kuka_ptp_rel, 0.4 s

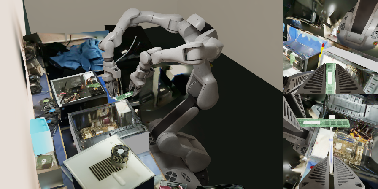R joints 31 -40 -108 -96 27 -29 66, 525 -73 242, -2 20 -98, 93 35 6, 11. L joints -54 47 129 -135 -8 9 -41, 416 -8 284, 20 -36 -91, -30 86 -41, 29. Camera 880 1490 1343, -27 -78 -56, -94 33 0

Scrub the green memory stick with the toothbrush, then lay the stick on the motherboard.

R: PTP_REL {A1 0.95, A2 -0.29, A3 0.17, A4 0.16, A5 -0.03, A6 0.66, A7 1.43}
R: GRIP(4.2)
L: GRIP(18.5)
